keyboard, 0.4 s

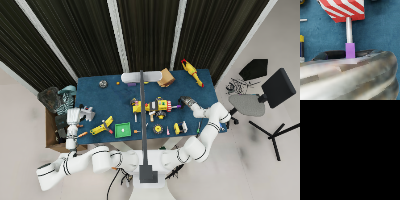R 237 1323 613, -55 80 -23, -7 23 97, 17, tips -5 93 117, -20 110 146, -18 82 83, -33 77 73, -53 77 67. L -457 1115 480, 30 74 60, -18 -58 80, 49, tips -3 85 144, 13 129 162, 19 77 104, 39 77 99, 54 76 80. Camera 1356, 0 89 45, 100 0 0

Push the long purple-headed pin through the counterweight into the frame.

R> d8 s1 e1 l1 x17
